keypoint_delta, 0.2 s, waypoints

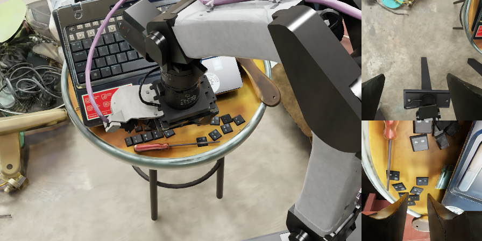R 37 678 399, 1 100 3, -33 -3 94, 26. L -359 396 323, -12 88 46, 97 0 26, 87. Camera 713, 0 87 50, 100 0 0

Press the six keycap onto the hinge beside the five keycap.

R495503505491500503493500494 L500500500
